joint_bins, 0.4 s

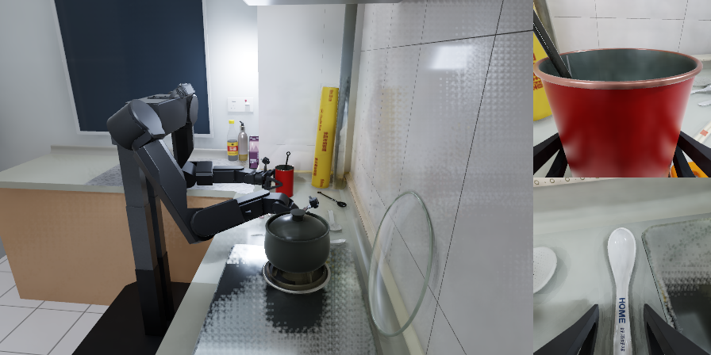R joints -34 11 51 -76 -31 -53 42, 572 -110 26, 77 -11 -63, -14 -99 0, 41. L joints -7 -18 12 92 18 -26 2, 429 305 69, 97 -25 0, -25 -97 0, 85. Camera 516 -1138 614, -11 93 -34, 99 11 0

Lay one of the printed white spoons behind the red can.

129 126 126 135 125 132 121 107 128 128 128 128 128 128 128 197
